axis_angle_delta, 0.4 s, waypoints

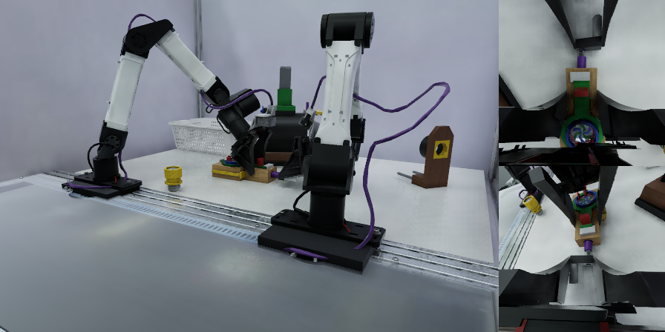R 274 -97 35, -6 97 -23, 98 1 -21, 46. L 285 2 35, 1 -71 -71, -100 -1 0, 56. Camera -598 -497 284, 83 50 -23, 51 -86 0

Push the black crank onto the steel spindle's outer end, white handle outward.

right position: 0.2 0.6 0.0; rotation: 0.07 -0.74 0.66 1.0; gripper: 0.0
left position: 0.0 0.0 0.0; gripper: 1.5
